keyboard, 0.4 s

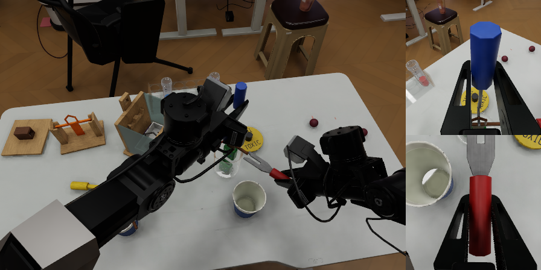R 180 572 257, -51 76 41, 63 0 78, 20. L 71 412 347, 62 13 77, 78 0 -63, 20. Camera 688, 0 84 55, 100 0 0

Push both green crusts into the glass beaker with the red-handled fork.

R> a35 w30 x20 L> x20
